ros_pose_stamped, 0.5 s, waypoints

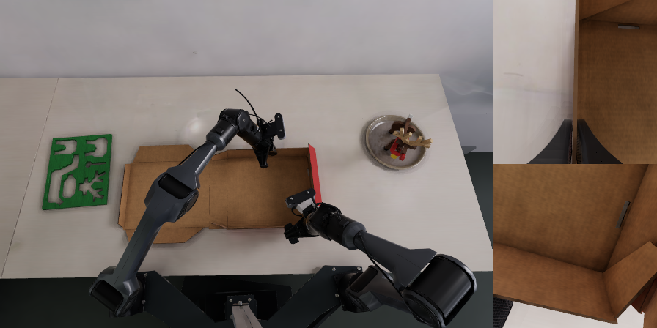R 171 -199 46, 13 -5 -99, 34 -94 9, 100. L 414 -108 37, -6 -53 -85, -100 -2 8, 3. Camera 7 -11 956, 37 -1 -93, -2 -100 0
right_pose: {position: {x: 0.1713, y: -0.1991, z: 0.0455}, orientation: {x: 0.982, y: 0.174, z: 0.059, w: 0.034}}
right_gripper: {position: 0.0996}
left_pose: {position: {x: 0.4138, y: -0.1076, z: 0.0373}, orientation: {x: 0.693, y: -0.665, z: 0.167, w: 0.221}}
left_gripper: {position: 0.0026}

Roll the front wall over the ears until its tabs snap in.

right_pose: {position: {x: 0.1813, y: -0.1974, z: 0.0495}, orientation: {x: 0.990, y: 0.123, z: 0.059, w: 0.021}}
left_pose: {position: {x: 0.4135, y: -0.1096, z: 0.0353}, orientation: {x: 0.698, y: -0.661, z: 0.170, w: 0.218}}
left_gripper: {position: 0.0000}
